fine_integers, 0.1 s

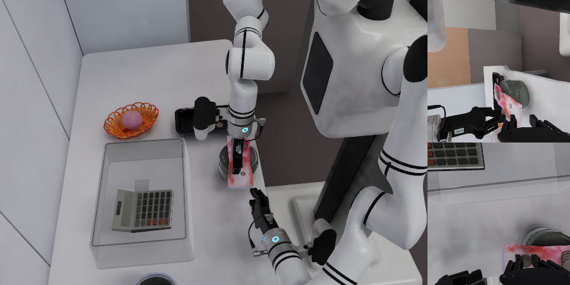R 250 50 112, 1 0 -100, -9 -100 0, 22. L 216 142 99, 13 -93 -33, 4 34 -94, 30. Camera 360 596 855, -6 -65 -76, -100 10 0
25010,5025,11219,-31376,1442,-130,2192,21584,14178,9934,-619,24678,-17321,3010

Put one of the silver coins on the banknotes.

24758,5179,9989,-31377,1412,-89,1858,21589,14205,9923,-621,24687,-17305,2989
